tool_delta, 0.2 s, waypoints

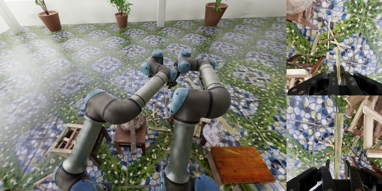R 195 761 820, -29 96 -6, 20 0 -98, 38. L 114 753 805, 9 100 1, -19 0 98, 11. Camera 1150, -2 73 69, 100 3 0

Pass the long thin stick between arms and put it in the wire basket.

R500499503500500500462 L500500500500500500489
